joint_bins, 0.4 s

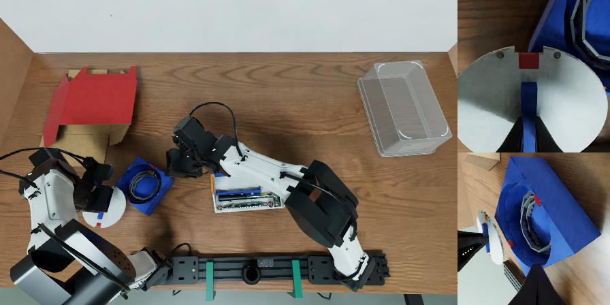R joints 53 126 93 -18 -34 57, 260 239 99, -11 75 -65, 8 -65 -76, 0. L joints 41 86 55 -59 -2 49, 175 419 84, -1 2 -100, -11 -99 -2, 10. Camera 32 53 820, 37 2 -93, 0 -100 -2

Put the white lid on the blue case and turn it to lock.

128 128 128 128 128 128 0 62 125 136 123 121 123 0
